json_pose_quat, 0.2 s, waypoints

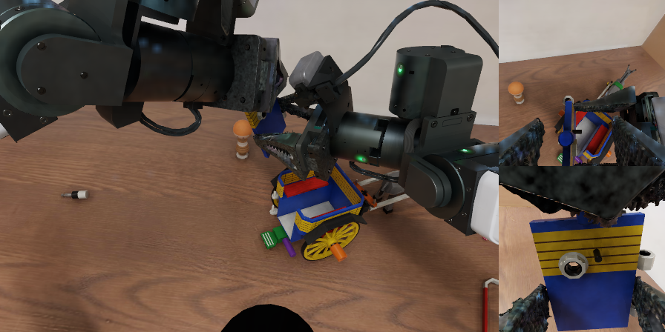R 328 -8 294, 44 86 -24, 89 -38 26, 62. L 317 18 367, 74 -49 -46, -43 -87 23, 51. Camera -25 2 567, 70 4 -71, 9 -100 3
{"right": {"position": [0.328, -0.008, 0.294], "rotation": [0.247, -0.609, -0.499, -0.565], "gripper": 0.062}, "left": {"position": [0.317, 0.018, 0.367], "rotation": [0.213, 0.845, -0.134, 0.472], "gripper": 0.051}}

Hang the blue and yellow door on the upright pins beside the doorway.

{"right": {"rotation": [0.249, -0.606, -0.498, -0.568], "gripper": 0.054}, "left": {"position": [0.321, 0.023, 0.353], "rotation": [0.207, 0.852, -0.134, 0.462]}}
